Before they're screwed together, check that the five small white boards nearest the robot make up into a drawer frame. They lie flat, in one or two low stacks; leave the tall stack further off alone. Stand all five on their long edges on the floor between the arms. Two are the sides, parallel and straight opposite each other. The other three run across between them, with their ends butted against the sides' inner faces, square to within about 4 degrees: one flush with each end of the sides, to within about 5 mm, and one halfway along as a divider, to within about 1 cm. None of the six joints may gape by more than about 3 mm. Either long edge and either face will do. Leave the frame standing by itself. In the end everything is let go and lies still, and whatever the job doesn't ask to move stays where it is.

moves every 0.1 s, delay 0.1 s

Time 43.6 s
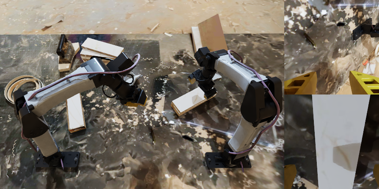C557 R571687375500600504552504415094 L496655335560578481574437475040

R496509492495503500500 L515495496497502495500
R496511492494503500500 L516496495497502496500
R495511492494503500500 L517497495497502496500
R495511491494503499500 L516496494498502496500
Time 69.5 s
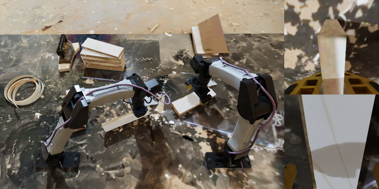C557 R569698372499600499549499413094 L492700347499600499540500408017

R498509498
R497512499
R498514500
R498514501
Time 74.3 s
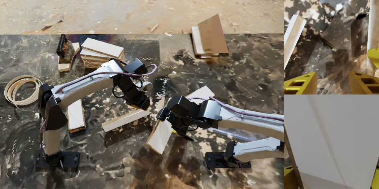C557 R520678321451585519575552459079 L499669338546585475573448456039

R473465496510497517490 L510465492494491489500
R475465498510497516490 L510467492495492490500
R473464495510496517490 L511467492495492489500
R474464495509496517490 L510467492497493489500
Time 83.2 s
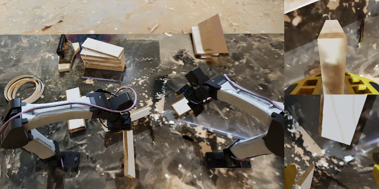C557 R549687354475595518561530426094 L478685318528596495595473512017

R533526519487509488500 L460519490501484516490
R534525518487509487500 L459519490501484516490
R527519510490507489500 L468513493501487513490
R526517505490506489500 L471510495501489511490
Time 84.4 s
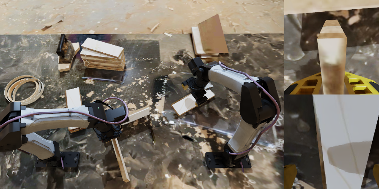C557 R563699372492599507549510414094 L463694313507600498593494536017

R517510493491503492500 L481504496501497507490
R517510494491503492500 L480504496501497508490
R516510492491503492500 L481503497501497508490
R515508489492503493500 L482502497501498507490
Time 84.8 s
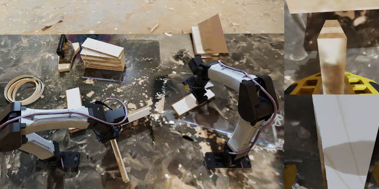C557 R564701374494600506548508413094 L462695312506600498592496538017

R514507488492502494500 L483502497501498507490
R512506487493502494500 L483502497501499506490
R512506487493502494500 L484502497501499506490
R511506487493502494500 L484502497501499506490
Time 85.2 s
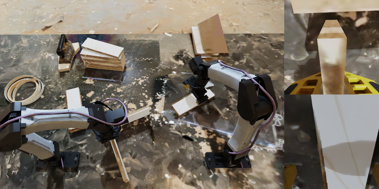C557 R565701374495600505547507412094 L461696312505600498592497539017

R511506487493502494500 L487501498501499505490
R510505488493501495500 L491500499501500504490
R508503491495501497500 L495500500
R505501494497501498500 L497500500
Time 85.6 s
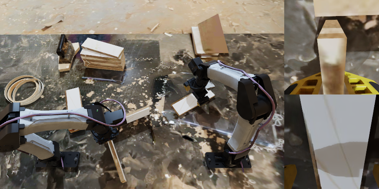C557 R567702372498600501547502412094 L458696311501600499592500540017

R502500498
hold
hold
hold
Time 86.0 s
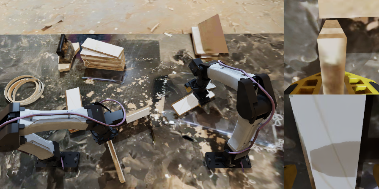C557 R568703371500600499547499412094 L457696311499600499592501540017

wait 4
R499502501 L500501501
R499504502 L500502502
R499507504500499501500 L499503504
R499511505500498501500 L499505506
R499512504 L499506508
R499512504 L500507509
R499512503 L501507509
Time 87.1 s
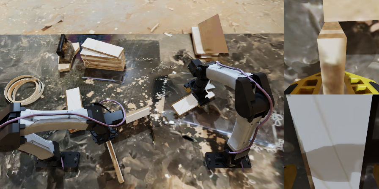C557 R568705372500600499547499412094 L456697312498600499592502539017

R500514500 L502507507
R501517498 L503507505
R501517496 L503507504
R501515497 L503506504
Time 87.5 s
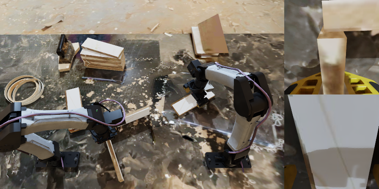C557 R568708373500600499547500412094 L456699313499600499592501539017

R501512497 L503506504
R501509498 L503505504
R501507497 L502505504
R501507496 L502505504
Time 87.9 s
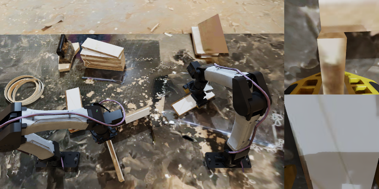C557 R568710373500600500547500412094 L456699313500600499592500539017

R502506496 L501505504
R502506495 L501504503
R502505496 L501504502
R500503498 L500503502
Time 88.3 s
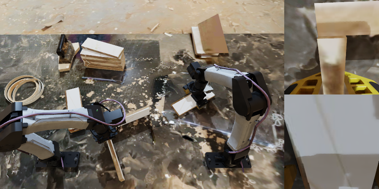C557 R568711372500600499547499412094 L456700313500600499592500539017

L500502502
R499500500500499500472 L500502502501499501524
R499500499500500500472 L499502502501499501524
R499500499500500500485 L499502501501499501520
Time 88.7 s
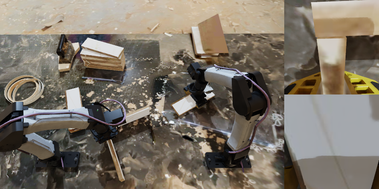C557 R568711372500600499548499412079 L457700313500600498592500539038

R499500499500500500487 L499499501
R499500499500500500487
R499500499500500500487
R499491499 L499492499
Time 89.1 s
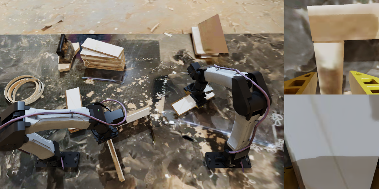C557 R568711372500600499548499412079 L457700314500600499592500539039

R499483499 L499486499
R492470493502498502490 L499471500500501499500
R485457487504496505490 L502457501500502496500
R475452480507493508490 L504454503500505493500
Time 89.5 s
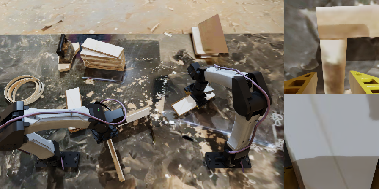C557 R568709370500600498549498413079 L457696314500600499592501540039

R468453475510491510490 L502459503500508491500
R466462470510490511490 L500467502499511491500
R474474478507493509490 L499476499498510493500
R474475482508494509490 L506475500498512491500
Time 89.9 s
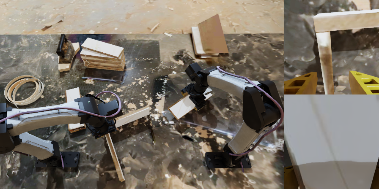C557 R559699361491600504558508419079 L457686317507600501594493535039

R470473485510494511490 L512474502499513489500
R465469480512492512490 L516470504499515486500
R470470486511494511490 L514474502499513487500
R469470486512495512490 L518473502500513486500
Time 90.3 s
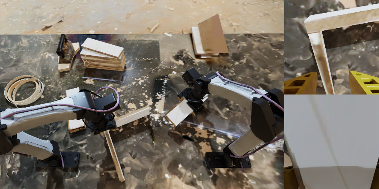C557 R553696354486599507564515425079 L459682318514599499595487527039

R468471485512495513490 L522473503500514486500
R464469480512493514490 L527470505500515484500
R470470487511495512490 L523475504500512486500
R468469489511495513490 L527478504500513487500
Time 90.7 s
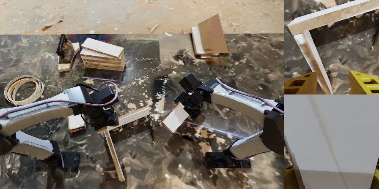C557 R545691346477597512569525432079 L463675320524597498596477517039

R467469486511495514490 L532479505499514487500
R463468480512493515490 L540476509500515484500
R469469486511495514490 L534479507500513486500
R468467488512496514490 L535478506500513485500
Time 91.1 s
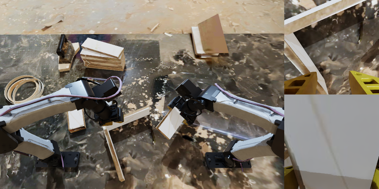C557 R537687338468594514572534440079 L470671323532595495595468508039

R466467488513495515490 L538476507500514484500
R462465482514493516490 L543473509501515482500
R468466488512496515490 L537477507501513484500
R467464490512497516490 L537477506501513484500
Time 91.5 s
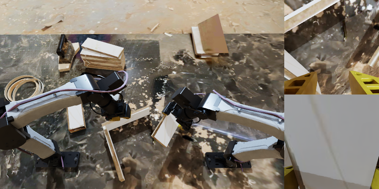C557 R530683330460590516575543450079 L479667326541591491591459499039

R465463490513497516490 L538475507501514484500
R460460484514494518490 L543472510501515482500
R466462489512496517490 L536476507501513484500
R468460492512497518490 L534477505501512484500
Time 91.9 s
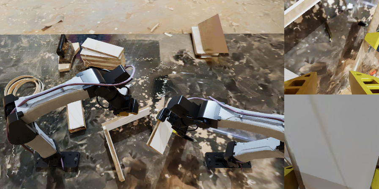C557 R521679321451585518576552461079 L489662330549586486585449489039

R470461494511498517490 L531478504501512485500
R469460493511497518490 L532477505501512485500
R470460494510498518490 L530478505501511486500
R472460497509499517490 L526481503501510487500
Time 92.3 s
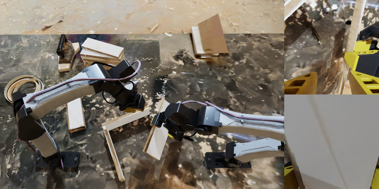C557 R516677317447582519576557467079 L495659332554582483581443484039

R475461499508500517490 L522482502501508489500
R477462500508500516490 L519483501501507490500
R477462501507501516490 L517484501501507490500
R478462501507501516490 L516485501500507490500
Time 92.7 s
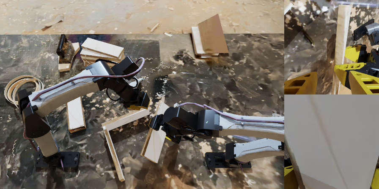C557 R513675314443580520575560471079 L499657333557579480577439480039

R478462501507501516490 L515486501500507491500
R477462501507500516490 L516486501500506491500
R479462502506501515490 L514487500501506492500
R481464504505501514490 L511488499500505493500
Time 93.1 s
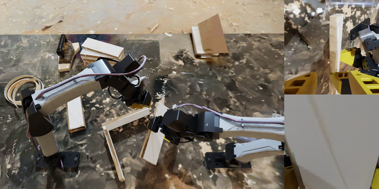C557 R511674312441578520574563474079 L501656334559577478574437478039

R482465505505502514490 L510488498500504493500
R482465506505502514490 L509489498500504494500
R483465506505502514490 L508490498500504494500
R483465505504502514490 L508490498500504494500
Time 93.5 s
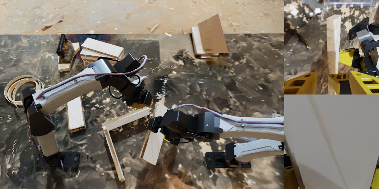C557 R511674313440577521573563475079 L502655334560577478573436477039

R484467505504502513490 L507492499500503495500
R488472503503501511490 L506494500501502496500
R493482502502501507490 L504496501501501497500
R498492501501500503490 L503498501
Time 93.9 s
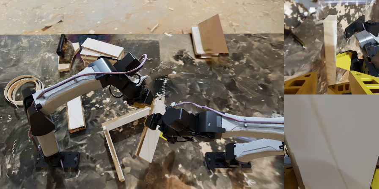C557 R507666314432570525565572476079 L503653333562574476570433475039

L502499501
R501502500
R501502500
R501502499
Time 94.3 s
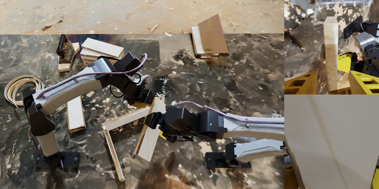C557 R507665314432569525565573476079 L504653333563574476569432475039

R501502500
R501502500
R501502499
R501502499
R501502499
R501502500
R501502500
R501502499
R501502499
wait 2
L502504499
L504506499
L510514497
L515521496
L519526494
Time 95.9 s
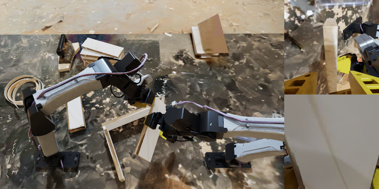C557 R507665314432569525565572476079 L505654334564573477569432475039

L521526493
L517519495
L513513497
L508507499
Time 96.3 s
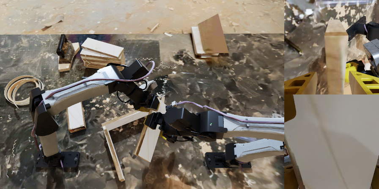C557 R507665314432569525565572476079 L510661332563574476569433475039

L505505499
L503506498
L502506498
L502506498
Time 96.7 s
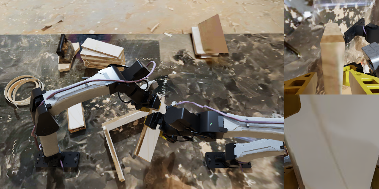C557 R507665314432569525565572476079 L511661332564573477569432475039

L501504498
L501502499500500500461
L500500500500500500461
L500499500500500500482
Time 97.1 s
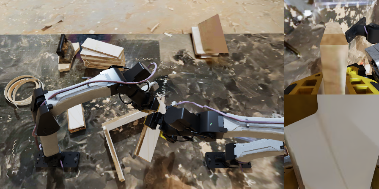C557 R507665314432569524565572476079 L512662332564574476569432475017

L499500501500500501484
L499500501500500501484
L499500501500500501484
R500500501500500500516
R500500501500500500516
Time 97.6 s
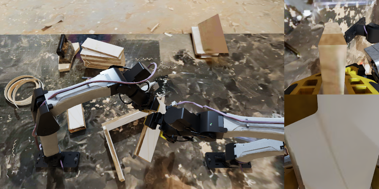C557 R507665314432569524565572476080 L512662332564574476569432475017

R500501500500500500512
R501502499 L501492498
L502489498500501496490
L502489498501501496490
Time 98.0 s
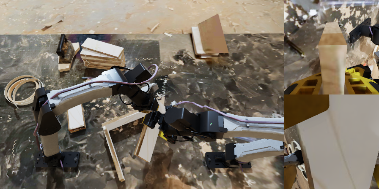C557 R507665314432569524565573477094 L511665332561576477572435476017

R506496499 L502489499500501496490
R511491497 L502489499500501496490
R521482493500499499500 L502490499500501496490
R528476491500498498500 L501491498500501497490
R527480492500492497500 L499494498500499499490
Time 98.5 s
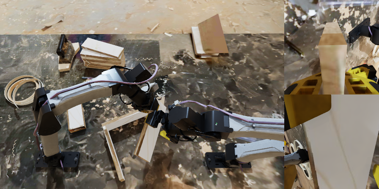C557 R510661313430567525563574477094 L511665332561576477572435475017

R523489494499486495500 L497498498500497501490
R517502495499479492500 L491505497500492506490
R513509497499476491500 L485513495500487511490
R510508494499472492500 L479523494500483516490
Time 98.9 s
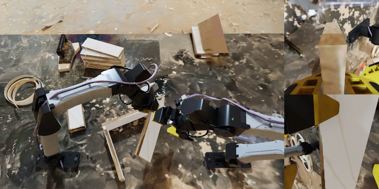C557 R516655313428567518565574484094 L510664332561576478573435477017

R508507492499470494500 L475530494500481520490
R508506492498468494500 L473534497500479522490
R510506492498468494500 L470535498500477524490
R515504495497468495500 L468535498500477524490
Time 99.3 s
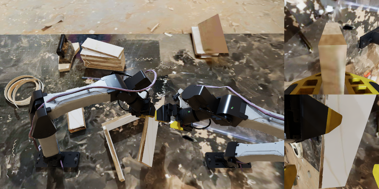C557 R518655316428570503570572501094 L506671329552584485584447489017

R519504497497468495500 L466534497500477525490
R526503500497467495500 L465534497500477525490
R531502501496467495500 L464535496500477526490
R529503498495471496500 L463539496500477527490
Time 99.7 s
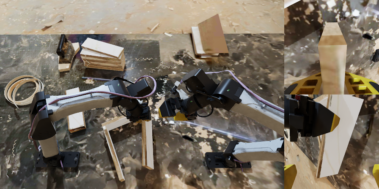C557 R524654323434573485570568523094 L500678327536593494593464508017

R526503493494475497500 L462541496500477527490
R518503485493481498500 L468537497500482523490
R511502484493487499500 L468539498500484523490
R506501485493492499500 L469538498500487521490
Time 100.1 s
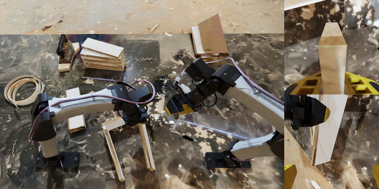C557 R530654324439575474566566535094 L495683325524597498594477524017

R504501489493496499500 L469538497500488521490
R502500491493498499500 L469536496500490520490
R502501492493499499500 L472532496500491518490
R501501494494499499500 L473529497500492517490
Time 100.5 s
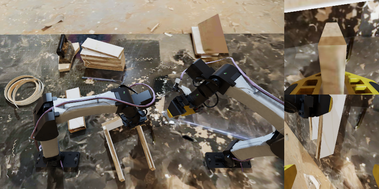C557 R530654322440574470565567536094 L492688325516599499594485532017

R501501496495500499500 L474527497500493517490
L474528497500494517490
L473528496500495517490
L473527496500495516490
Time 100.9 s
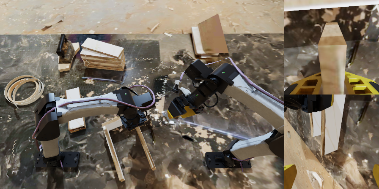C557 R531654321441573467565568534094 L491690324513599499592488537017

L474524497500496515490
L476522497500497514490
L478520498500498513490
L478520498500499513490
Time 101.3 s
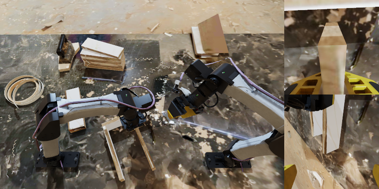C557 R531654321441573466565568533094 L490691324511599499592490539017

L478520498500499513490
L478520498501499513490
L480517498500499512490
L486510498500499508490
